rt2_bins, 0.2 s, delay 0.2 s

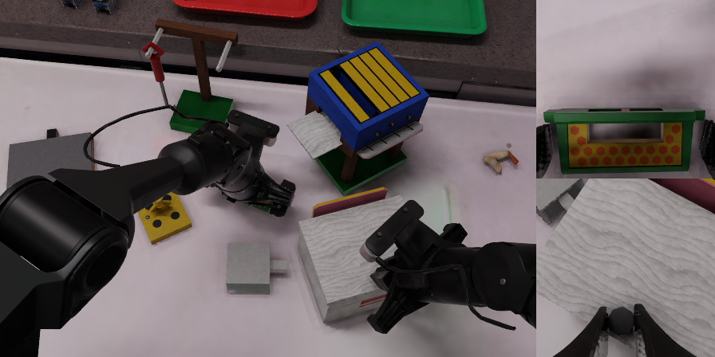R 259 -103 115, 31 40 -86, 79 -61 0, 17. L 415 89 15, 32 -10 -94, -30 -95 0, 99. Camera 2 15 752, 51 6 -86, 11 -99 0

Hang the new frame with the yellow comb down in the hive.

0 128 128 127 128 128 129 153 128 128 128 128 128 128 141
